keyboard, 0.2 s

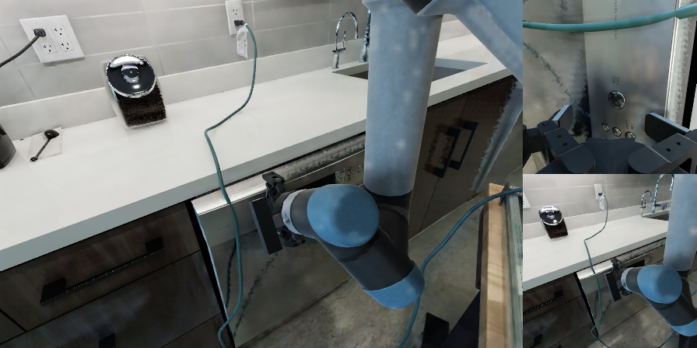R -7 392 438, -32 61 73, -25 -79 56, 85. Camera 285, -5 55 83, 100 9 0

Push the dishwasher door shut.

> a3 w6 q1 x1
